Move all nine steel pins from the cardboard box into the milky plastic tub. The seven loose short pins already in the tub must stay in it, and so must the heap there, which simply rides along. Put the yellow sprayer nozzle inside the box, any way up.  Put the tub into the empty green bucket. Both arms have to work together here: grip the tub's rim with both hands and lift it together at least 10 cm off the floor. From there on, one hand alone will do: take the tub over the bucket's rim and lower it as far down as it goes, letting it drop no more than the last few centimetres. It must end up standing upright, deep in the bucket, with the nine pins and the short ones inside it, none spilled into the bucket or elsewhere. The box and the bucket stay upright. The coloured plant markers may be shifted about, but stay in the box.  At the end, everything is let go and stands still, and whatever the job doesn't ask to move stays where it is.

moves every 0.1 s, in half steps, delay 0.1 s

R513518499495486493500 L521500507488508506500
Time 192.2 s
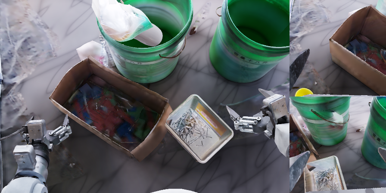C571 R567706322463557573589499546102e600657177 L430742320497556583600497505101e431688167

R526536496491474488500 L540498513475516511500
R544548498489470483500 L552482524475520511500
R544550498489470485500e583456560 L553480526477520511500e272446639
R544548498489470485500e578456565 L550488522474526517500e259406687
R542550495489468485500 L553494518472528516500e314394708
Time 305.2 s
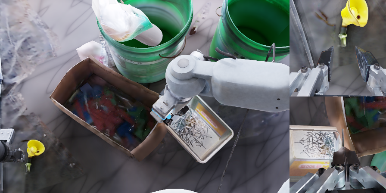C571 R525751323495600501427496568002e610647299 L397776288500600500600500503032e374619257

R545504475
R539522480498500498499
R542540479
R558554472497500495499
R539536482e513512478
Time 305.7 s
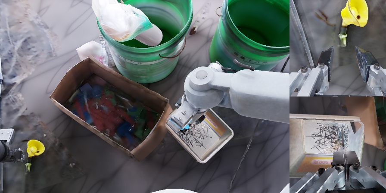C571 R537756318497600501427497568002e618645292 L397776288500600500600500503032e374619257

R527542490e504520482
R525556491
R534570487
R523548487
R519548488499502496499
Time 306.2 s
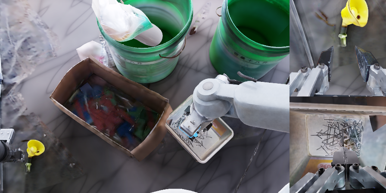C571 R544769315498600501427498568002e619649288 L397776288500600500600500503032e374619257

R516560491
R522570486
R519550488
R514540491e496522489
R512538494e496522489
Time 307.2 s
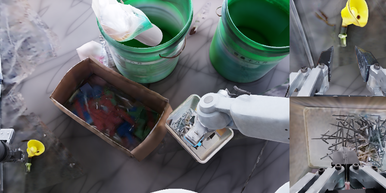C571 R550788313499600501427499569002e616657286 L397776288500600500600500503032e374619257

R503516495
R505516495
R505516495
R503514495
R501508494
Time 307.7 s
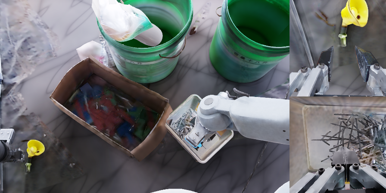C571 R551792312499600501427499569002e616658286 L397776288500600500600500503032e374619257

R499504496
hold
hold
R487456505500498500514
R473410510500498500509
R462382522502498502506
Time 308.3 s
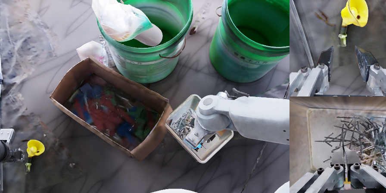C571 R550787311500600500427500568007e616657286 L397776288500600500600500503032e374619257

R460380524
R458384523503500503500
R455386525e510482500
R438402531503498505500e491498512
R421420542505496507500
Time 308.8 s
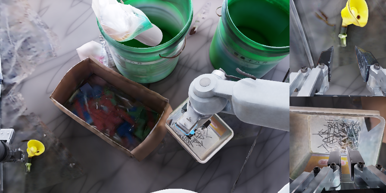C571 R540760317500600501426499567010e618649289 L397776288500600500600500503032e374619257

R415454538505494507500
R424482536505496505500
R435498533503498503500
R457498525
R455500527502498502500
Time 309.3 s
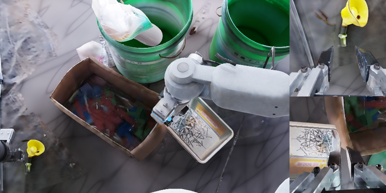C571 R522752324495600504424494565010e609653297 L397776288500600500600500503032e374619257

R445502533502498502500
R432502536503496503500
R457500527
R460512524502500502500
R453526528502500502500e455508527
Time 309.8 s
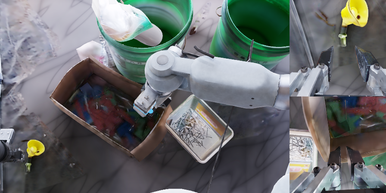C571 R509753331493600505423491563010e598657303 L397776288500600500600500503032e374619257

R442530530502498502500e444510528
R464520523
R464526523502498500500
R457536525
R449544525
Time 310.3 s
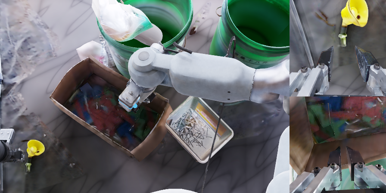C571 R497759337491599507422488561010e587661307 L397776288500600500600500503032e374619257

R469532518500500500500
R469532520
R459540526502500500500
R449546525502498502500
R472534516
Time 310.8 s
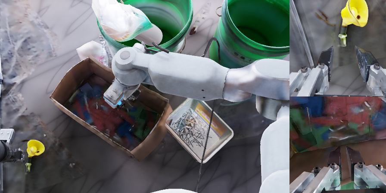C571 R485768343489599508421487560010e574665309 L397776288500600500600500503032e374619257

R473534519
R457540525502500500500
R452544524
R473534519500500500500
R480528518
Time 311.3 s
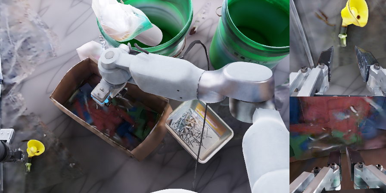C571 R474777348488599508420485559010e561669309 L397776288500600500600500503032e374619257

R478526517502500500500
R475524511
R486522509
R490516510
R490512508
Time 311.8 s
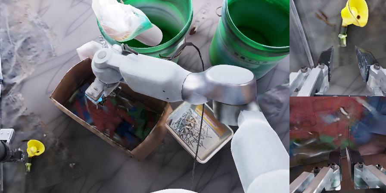C571 R469783351487599509420484558010e552671308 L397776288500600500600500503032e374619257

R490510506
R491510504
R493510505
R493510505500498500500
R493508505
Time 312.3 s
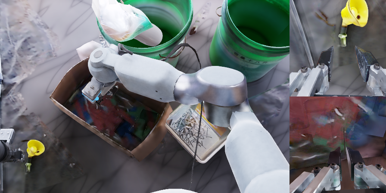C571 R466785353487599509420484558010e547672308 L397776288500600500600500503032e374619257

R497506503
hold
hold
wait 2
R493516494
R487528493
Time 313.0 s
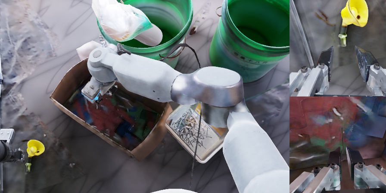C571 R465787353487599509420484558010e545672307 L397776288500600500600500503032e374619257

R490528490
R498524498
R500522502500500500500
R502520502
R502516502
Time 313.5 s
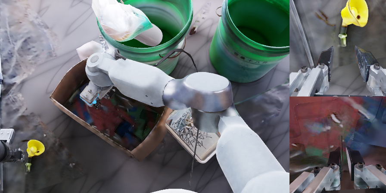C571 R463793352486599509420484557010e540674305 L397776288500600500600500503032e374619257

R502510502
R500510502
R500512502
R502508500
R502508500
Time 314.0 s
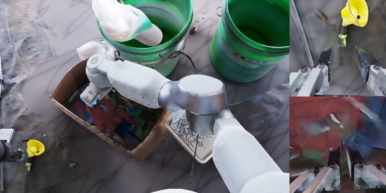C571 R462795352487599509420484557010e537674304 L397776288500600500600500503032e374619257

R500510500
R500508500
R502504500
R502504498
R502504498
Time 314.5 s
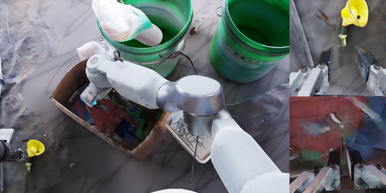C571 R462796353487599509420484557010e536675303 L397776288500600500600500503032e374619257

R502504498
R502504498
R502504498
R502504498
R502504498
R502504500
R502504500
R502504498
R502504498
R502504498
R502506498
R502506498
R502506498
R502506498
R502506498
R502506498
R502506498
R502506498
R502506498
R502506498
R502506498
R502506498
R502506498
R502506498
R502506498502500500489
R502506498502500500489
R498504502502500500495
R502504498e500502498
R510454492
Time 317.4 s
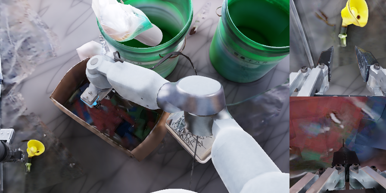C571 R462797353487599510420484557001e538674304 L397776288500600500600500503032e374619257

R515406487
R509378496
R500372492
R505376487
R515378489
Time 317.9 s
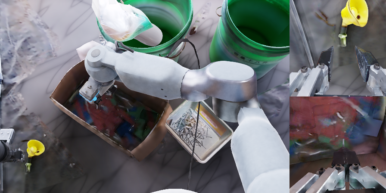C571 R467774350488599509420485557001e553669310 L397776288500600500600500503032e374619257

R508424494
R498470500
R503498497
R506500499
R506500501
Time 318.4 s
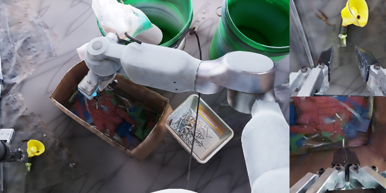C571 R468761348487599510419483557001e560664313 L397776288500600500600500503032e374619257

R506500501
R504500501
hold
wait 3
R529468488498500500499
R559434474
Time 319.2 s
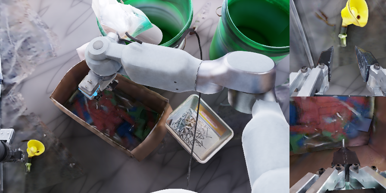C571 R469761348488599509419485557001e562663313 L397776288500600500600500503032e374619257

R565442476498498500499
R554468469498498500499
R559486466498498498499
R541494474
R541498474498498498499e537478498
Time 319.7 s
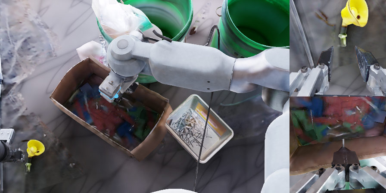C571 R486752342489599507419487558001e578659312 L397776288500600500600500503032e374619257

R554500471e546474496
R567500474499500496499
R544500479
R540498476
R556500472498498498499
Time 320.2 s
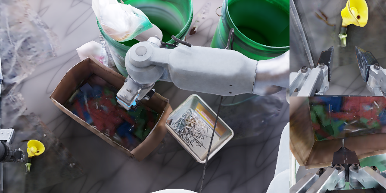C571 R498751336492599506419490558001e589654310 L397776288500600500600500503032e374619257

R567502466
R543500475498498498499
R542502477
R553500473498498498499
R569502468497500495499e548474476
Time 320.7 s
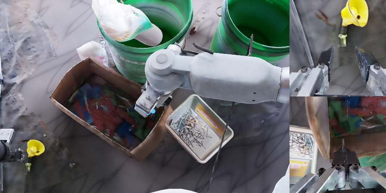C571 R512751330494600505419492558001e600651305 L397776288500600500600500503032e374619257

R542502477e530478486
R542502479
R553504475498498500499
R567508468497498497499
R542506477
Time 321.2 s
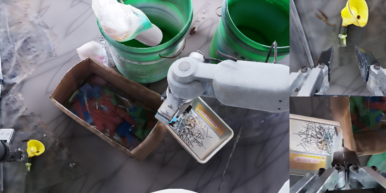C571 R525752324496600503419495558001e610646299 L397776288500600500600500503032e374619257

R537520480498500498499
R544534477
R560544471497500495499
R540530478
R525538487
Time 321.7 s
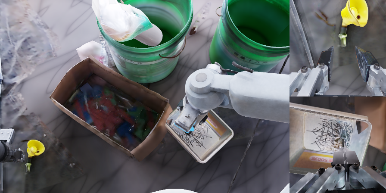C571 R538758318498600501419498558001e617644293 L397776288500600500600500503032e374619257

R526556492
R537570484
R527548488
R521550490
R518562494
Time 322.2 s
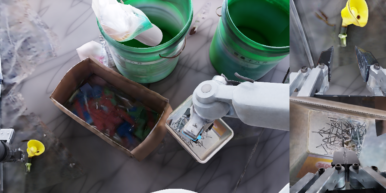C571 R544769315499600500419499558001e618647290 L397776288500600500600500503032e374619257

R522570486e490538490
R515552489e492532490
R508542494
R504538499500498500499
R505536497
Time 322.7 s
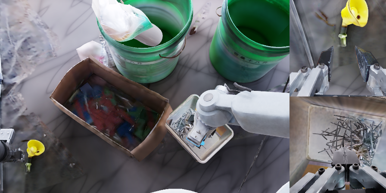C571 R549783313499600501419499558001e617652288 L397776288500600500600500503032e374619257

R505532495
R503526495
R503522497
R498518498
R498516498
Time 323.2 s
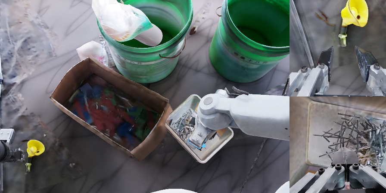C571 R551789312499600500419499558001e616655288 L397776288500600500600500503032e374619257

R499514496
R499516496
R498514498
R496508499
R496504499
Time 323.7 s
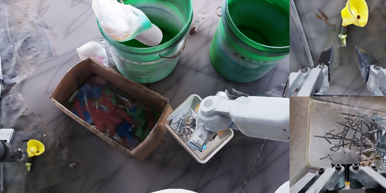C571 R552792312499600500419499558001e615656288 L397776288500600500600500503032e374619257

R494504499
R492504498
R494502499
R494502499
R496502499
R496502499
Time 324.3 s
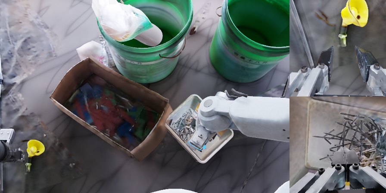C571 R552792312499600501418499558001e615656288 L397776288500600500600500503032e374619257

hold
hold
hold
R483456504498500500514
R463412510498500500509
R448386521502502502506
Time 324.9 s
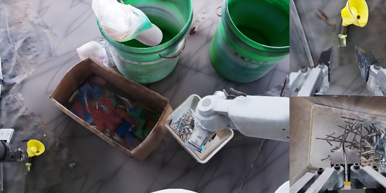C571 R551791311500600499418501557003e615656289 L397776288500600500600500503032e374619257

R450386522
R451388518
R449388519e503486505
R434398522e486500515
R421410525
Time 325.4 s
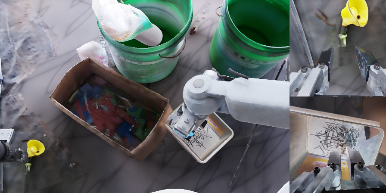C571 R538761315501600499419501558010e615650292 L397776288500600500600500503032e374619257

R413446523502500502500
R421478525
R430496519500502500500
R455496517
R453500516e458498532
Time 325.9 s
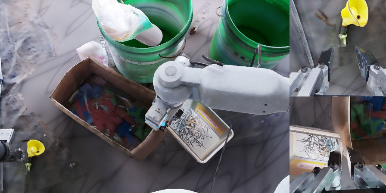C571 R519752319500600500419500558010e604653301 L397776288500600500600500503032e374619257

R445506518500504500500e446500539
R431508523
R460506515
R473528510
R473552510
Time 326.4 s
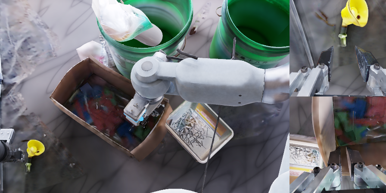C571 R506754323499600500420499559010e592656308 L397776288500600500600500503032e374619257

R468564507500502498500e451524509
R483542504e467510509
R489546504
R486558509
R487568501
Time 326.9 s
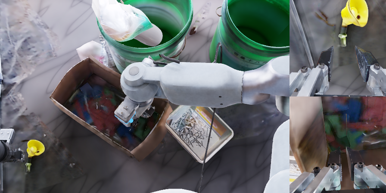C571 R499767325499600501420499560010e583661309 L397776288500600500600500503032e374619257

R496550501
R495540503
R493538505
R494536501
R498530502
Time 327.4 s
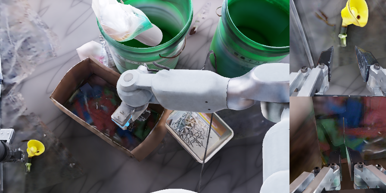C571 R496779326499600500420499560010e577666308 L397776288500600500600500503032e374619257

R498522502
R498518502
R498516502
R498514502e494514490
R498512502e496514491
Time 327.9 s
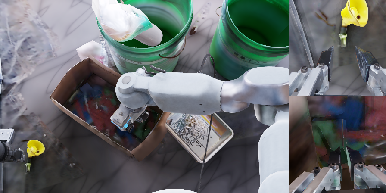C571 R496784326500600501420499560010e574669307 L397776288500600500600500503032e374619257

R496512499
R498510502
R500504502
hold
hold
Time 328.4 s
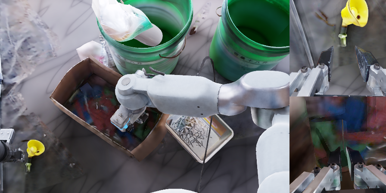C571 R495787326500600500420500560010e573671306 L397776288500600500600500503032e375619257

hold
R489512493 L502528500500506500500
R483524484 L506558501500512500500
R483530478 L506568501498512500500
R495530487 L502560500500508500500
R501528496 L497550503e511546505
R504526501 L498540500e506540499
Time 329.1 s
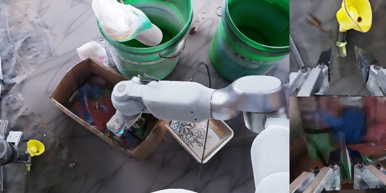C571 R492792323499600500420499560010e570674304 L398789288500600500600500495032e379628263

R502514500 L500522502
R502508498 L501518504
R502506500 L503520505
R502506498 L502520500
R502506498 L500516500
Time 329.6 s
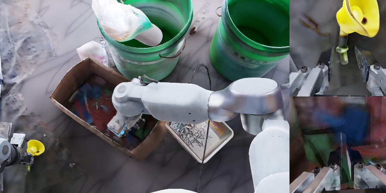C571 R492795323500600500420499560010e568675303 L398795288500600500600500495032e380634263

R500504498 L502514502
R500504498 L501514504
L501512504
R500506500 L502508502
R500510500 L503502503
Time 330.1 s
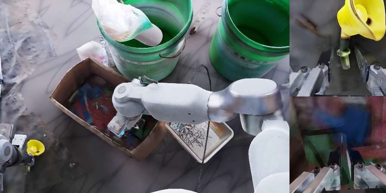C571 R492796323500600500420499560010e568676303 L398798288500600500600500495032e382637264

R502508498
R502504498
R502504498
R502504498
R502502498
R502502498
R502504498
R502504498
R502504498
R502502498
R502502498
R502504498
R502504498
R502504498500500500490 L500500500500500500468
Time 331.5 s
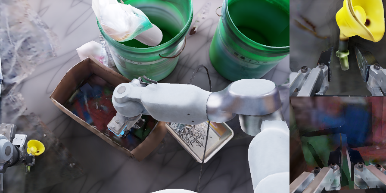C571 R492796323499600500420499560010e567676303 L398798288500600500600500495032e382637264

R502506498500500500490 L500500500500500500468
R503506497498500500495 L500500500500500500480
R503504497 L500500500500500500490
R513456497500498500500 L503456503500500500490
R522410495 L507410506500500500490
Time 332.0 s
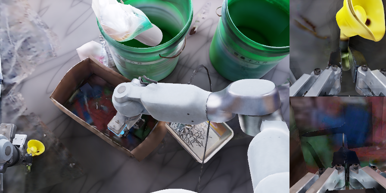C571 R492797324499600500420499560001e567676303 L398798288500600500600500495011e382637264

R520382501 L525390516
R515376499500496502499 L542396522e472436469
R517378496 L557402527e481448475
R521378499502496502499e555452510 L560406534
R513426499e534474502 L540444523
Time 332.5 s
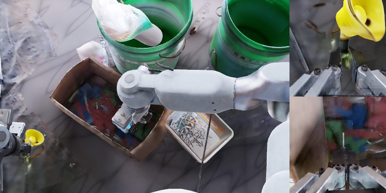C571 R498771322501600499419501559001e581664308 L404775293499600500600501495011e375621258

R500474502 L513482507
L497500493
R504498501 L497500493
R504498501 L497502493
R504498501 L497500495
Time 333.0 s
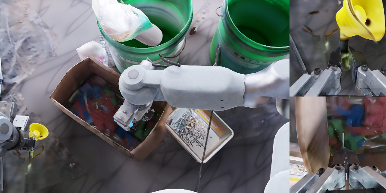C571 R499762321499600500418500557001e585661308 L410767296500600501600500495011e375617258

R504500501
hold
hold
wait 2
R526460494500496500499 L523464515
R552422489500490500499 L545426529
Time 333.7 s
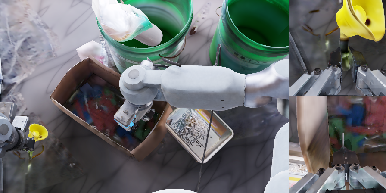C571 R501761321500600500418500557001e587660308 L410766296500600500600500495011e375616258

R562438489502486502499 L558422544
R561472485502484502499 L556440541
R568494479500484500499e559456483 L550450532
R544496485500490500499e536462494 L534466522e522468528
R548498488500488500499 L539476527e530472540
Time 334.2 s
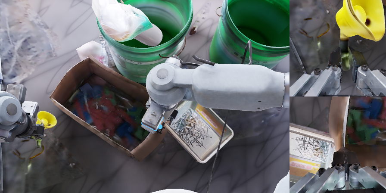C571 R517752318500600500412499548001e602650304 L421751303500600500600500495011e378609261

R556502486500484500499 L546480531
R574506482498486498499 L556478541
R544502485498490500499 L538484533
R539520490500492500499 L540492534
R541540489502492502499 L551498538e541500546
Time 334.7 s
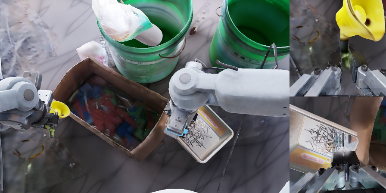C571 R530753315500600500407500538001e612644299 L432747309500600500600500495011e385605270

R558554480498492500499 L565498548e548504552
R540538486 L540500532
R530542493 L539504529
R528556494500498500499 L549508536
R540570486498496498499 L564508545
